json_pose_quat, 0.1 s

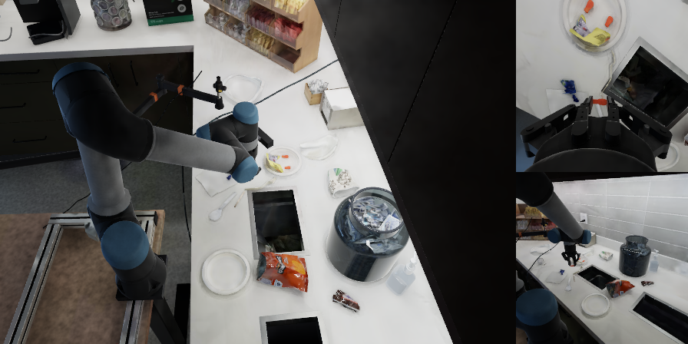R 334 339 91, -1 0 -100, 59 -81 0, 28. Camera 327 -510 1128, 4 64 -77, 100 -4 1
{"arm": {"position": [0.334, 0.339, 0.091], "rotation": [0.000, -0.952, -0.307, 0.003], "gripper": 0.028}}

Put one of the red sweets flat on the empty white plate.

{"arm": {"position": [0.297, 0.224, 0.087], "rotation": [0.000, -0.983, -0.182, -0.002], "gripper": 0.000}}
